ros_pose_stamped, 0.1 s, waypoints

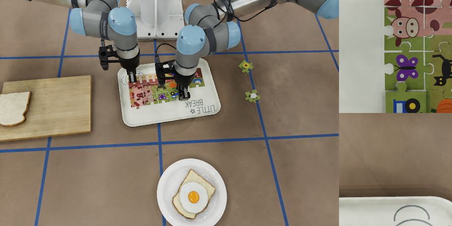R 332 -104 17, 0 -1 -100, -99 -10 0, 0. L 407 81 19, 0 0 -100, -99 -11 0, 45. Camera 852 -40 828, -41 8 -91, 8 100 5
right_pose: {position: {x: 0.3316, y: -0.1042, z: 0.0172}, orientation: {x: 0.742, y: -0.671, z: 0.000, w: 0.003}}
right_gripper: {position: 0.0000}
left_pose: {position: {x: 0.4067, y: 0.0810, z: 0.0190}, orientation: {x: 0.744, y: -0.668, z: 0.001, w: 0.002}}
left_gripper: {position: 0.0448}

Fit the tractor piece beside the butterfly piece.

right_pose: {position: {x: 0.3317, y: -0.1043, z: 0.0172}, orientation: {x: 0.739, y: -0.673, z: 0.001, w: 0.001}}
right_gripper: {position: 0.0001}
left_pose: {position: {x: 0.4067, y: 0.0809, z: 0.0170}, orientation: {x: 0.744, y: -0.669, z: 0.001, w: 0.002}}
left_gripper: {position: 0.0348}
